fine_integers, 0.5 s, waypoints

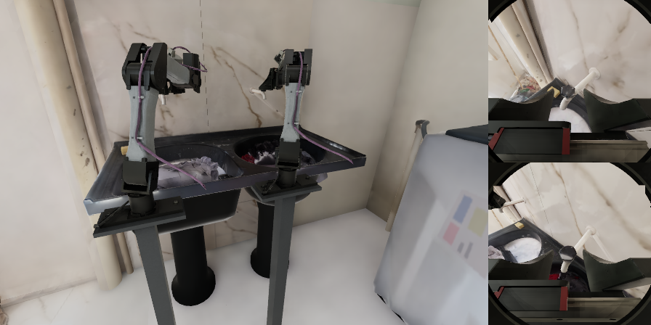R 505 -364 292, 75 66 -4, 66 -75 -2, 65. L 504 128 289, 73 68 -4, 68 -73 -2, 66. Camera -583 138 384, 86 -31 -40, -34 -94 0
50530,-36413,29184,-18419,-6689,-17611,6537,50363,12830,28901,-18207,-7020,-17363,6556

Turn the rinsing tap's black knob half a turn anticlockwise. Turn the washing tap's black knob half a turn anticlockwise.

48789,-37881,29834,-18448,-6682,-17687,7370,48714,11321,29535,-18310,-6897,-17465,7444
